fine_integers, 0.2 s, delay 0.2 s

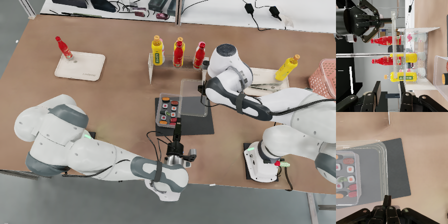R 212 -184 261, 1 -1 -100, -4 -100 1, 1. L 66 -40 257, 100 -6 -2, -2 0 -100, 34. Camera -303 -1 1181, 41 2 -91, 7 -100 2
21216,-18356,26061,31280,-576,85,129,6643,-4035,25711,-11977,12685,-12407,3396

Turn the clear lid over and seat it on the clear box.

20976,-18321,25683,31378,-568,-22,0,7490,-4142,24736,-11854,12424,-12490,3375
